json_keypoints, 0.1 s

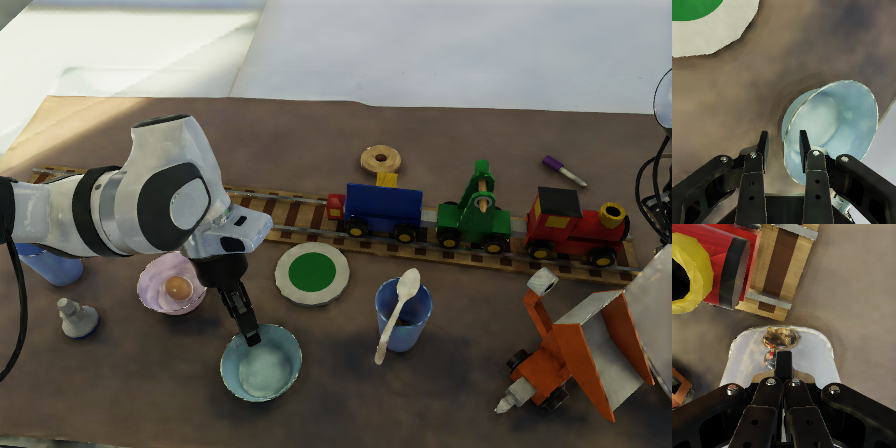R 497 -452 115, -22 -6 -97, 23 -97 1, 0. L 325 184 40, -33 -23 -92, -76 -52 40, 32. Camera 9 2 705, 63 8 -77, 9 -100 -3
{"right": {"points": [523.8, -444.8, 232.1, 494.5, -442.3, 115.3, 499.1, -461.9, 115.5]}, "left": {"points": [365.0, 211.3, 149.9, 305.5, 170.7, 50.5, 345.1, 197.7, 29.5]}}

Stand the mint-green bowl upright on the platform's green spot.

{"right": {"points": [523.6, -443.5, 224.8, 492.7, -440.3, 108.4, 497.3, -460.1, 108.4]}, "left": {"points": [364.5, 212.4, 152.0, 305.5, 171.8, 52.3, 344.6, 198.4, 31.7]}}
